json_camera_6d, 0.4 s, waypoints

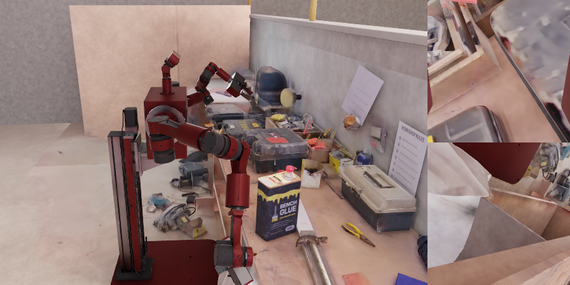R 43 434 1338, -19 37 91, -49 -84 24, 68. L 219 -288 2300, 78 57 25, -27 67 -69, 52. Base. Head 0 40. Camera 901, 0 -94 -34
{"right": {"position": [0.043, 0.434, 1.338], "rotation": [-0.853, 0.397, -0.338, -0.486, -0.840, 0.241], "gripper": 0.068}, "left": {"position": [0.219, -0.288, 2.300], "rotation": [0.562, -0.475, -0.677, -0.267, 0.671, -0.692], "gripper": 0.052}, "base": [0.000, 0.000, 0.000], "head": [-0.002, 0.696]}

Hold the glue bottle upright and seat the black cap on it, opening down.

{"right": {"position": [0.034, 0.424, 1.359], "rotation": [-0.899, 0.342, -0.274, -0.403, -0.891, 0.208], "gripper": 0.068}, "left": {"position": [0.219, -0.287, 2.300], "rotation": [0.562, -0.475, -0.677, -0.266, 0.671, -0.692], "gripper": 0.051}, "base": [0.000, 0.000, 0.000], "head": [-0.002, 0.696]}
